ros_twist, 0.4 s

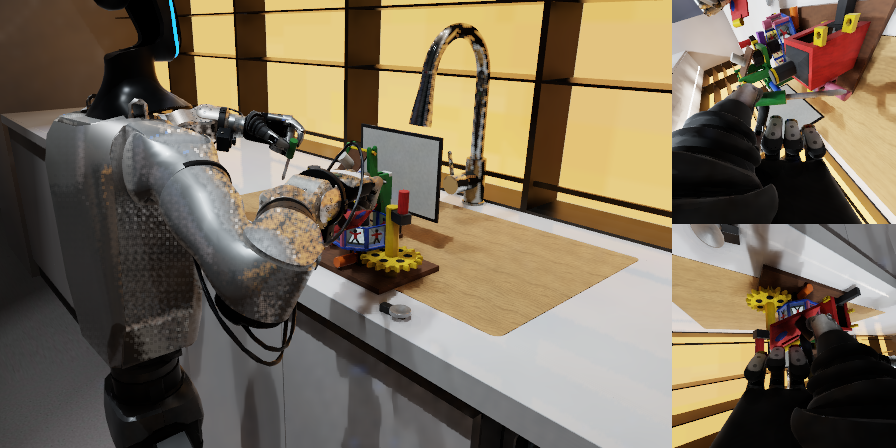R 258 -91 128, 32 50 -80, -84 -24 -48, 14, tips -4 -81 140, -3 -111 141, 3 -82 91, 19 -84 92, 32 -91 85. L 349 144 182, -7 -96 -26, 100 -8 2, 12, tips -1 89 135, 0 117 137, 6 89 85, 19 95 85, 32 100 78. Camera -221 -670 378, 60 73 -33, 77 -64 0

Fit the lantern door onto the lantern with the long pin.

right_twist: {linear: {x: -0.010, y: 0.132, z: 0.003}, angular: {x: -0.51, y: -0.17, z: 0.39}}
right_gripper: {position: 0.000}
right_thumb: {thumb_x: 0.000, thumb_y: 0.000, thumb_z: 0.000}
right_index: {index_x: 0.000, index_y: 0.000, index_z: 0.000}
right_middle: {middle_x: 0.000, middle_y: 0.000, middle_z: 0.000}
right_ring: {ring_x: 0.000, ring_y: 0.000, ring_z: 0.000}
right_little: {little_x: 0.000, little_y: 0.000, little_z: 0.000}
left_twist: {linear: {x: -0.039, y: -0.013, z: 0.025}, angular: {x: -0.65, y: 0.08, z: 0.10}}
left_gripper: {position: 0.000}
left_thumb: {thumb_x: 0.000, thumb_y: 0.000, thumb_z: 0.000}
left_index: {index_x: 0.000, index_y: 0.000, index_z: 0.000}
left_middle: {middle_x: 0.000, middle_y: 0.000, middle_z: 0.000}
left_ring: {ring_x: 0.000, ring_y: 0.000, ring_z: 0.000}
left_little: {little_x: 0.000, little_y: 0.000, little_z: 0.000}
